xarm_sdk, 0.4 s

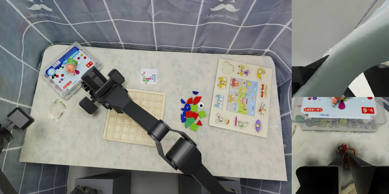R 409 233 28, 39 43 -81, 75 -66 1, 7. L 209 465 167, 23 26 -94, 75 -67 0, 60. Camera 123 18 851, 30 3 -95, 1 -100 -3
right.set_servo_cartesian([408.9, 233.1, 27.5, 179.6, -35.6, 48.9])
right.set_gripper_position(70)
left.set_servo_cartesian([209.3, 464.8, 166.6, 179.8, -20.2, 48.3])
left.set_gripper_position(591)

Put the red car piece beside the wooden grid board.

right.set_servo_cartesian([408.9, 233.0, 20.3, 180.2, -35.6, 48.6])
right.set_gripper_position(333)
left.set_servo_cartesian([209.2, 464.8, 166.5, 179.8, -20.2, 48.3])
left.set_gripper_position(594)
